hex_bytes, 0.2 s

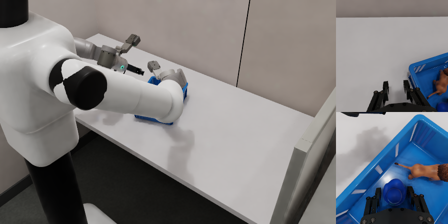R -59 878 1167, -26 79 56, 91 -1 43, 53. L -131 798 1285, 40 65 65, 85 0 -53, 30. Camera 905, 0 62 78, 100 0 0

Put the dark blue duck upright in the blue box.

8048037FC80080080041E800800800800800800933
